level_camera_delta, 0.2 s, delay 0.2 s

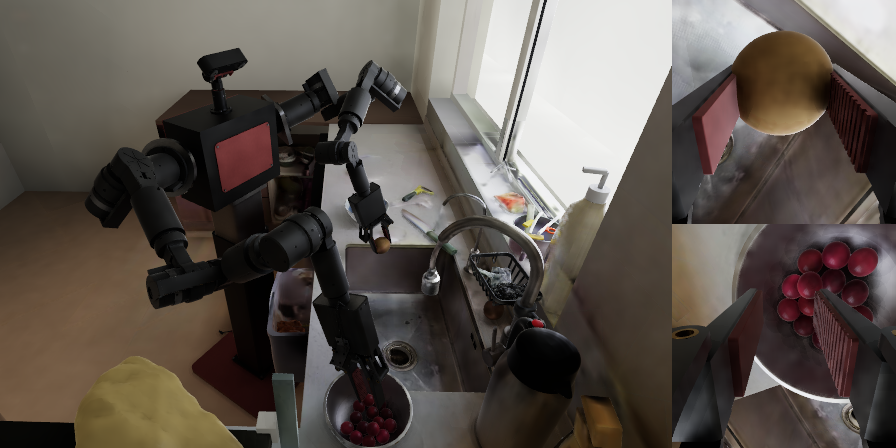R 64 695 445, 27 94 -21, -78 34 53, 31. L 146 786 1032, 30 95 12, 79 -32 52, 47. Camera 824, 0 57 82, 100 0 0

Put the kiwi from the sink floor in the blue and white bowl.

R500500500500500500502 L459402640540523504496
